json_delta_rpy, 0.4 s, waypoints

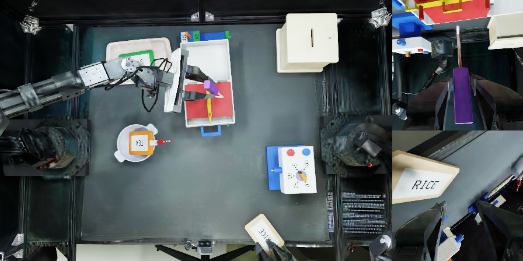R -297 -173 70, 61 43 -66, 6 81 58, 39. L 143 -17 219, -11 -84 -54, 99 -12 -1, 20. Camera -9 5 871, 7 2 -100, -1 -100 -2

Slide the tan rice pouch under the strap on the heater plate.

{"right": {"position": {"x": -40.7, "y": -15.2, "z": 0.8}, "rotation": {"roll": 38.1, "pitch": 2.9, "yaw": -6.8}, "grip": 0.63}, "left": {"position": {"x": -0.2, "y": -0.3, "z": -0.1}, "grip": 0.00}}
